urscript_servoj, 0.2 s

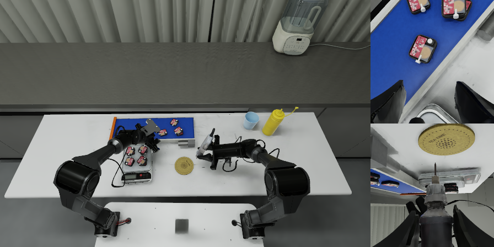R joints 6 90 -39 79 57 50, 264 -86 129, 16 84 -52, -98 18 0, 33. L joints -22 92 -53 -20 21 48, 357 134 104, 48 -29 -83, -74 -64 -21, 50. Camera -133 -25 933, 57 1 -82, 1 -100 0
servoj([0.1007, 1.5794, -0.6813, 1.3702, 0.9913, 0.8792]) # right
rq_move(171) # right
servoj([-0.3875, 1.6008, -0.9194, -0.3419, 0.3747, 0.8348]) # left
rq_move(126) # left

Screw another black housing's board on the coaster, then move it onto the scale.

rq_move(234) # right
servoj([-0.2768, 1.7168, -1.0866, -0.7161, 0.5612, 1.3669]) # left
rq_move(123) # left
